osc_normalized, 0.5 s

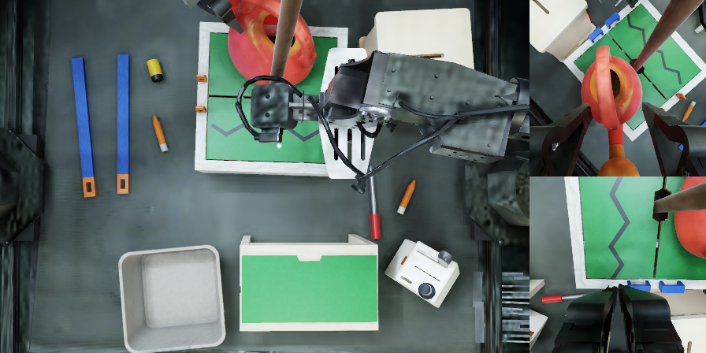R 84 -110 164, 0 0 -100, 100 -2 0, 0. L 224 5 232, -23 -26 -94, -74 68 -1, 57. Camera -2 3 701, 3 -3 -100, 0 -100 3

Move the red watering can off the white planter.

[0.000, 0.000, 0.000, 0.000, 0.000, 0.000, 1.00, -0.002, 0.000, 0.000, 0.000, 0.007, 0.011, 0.48]
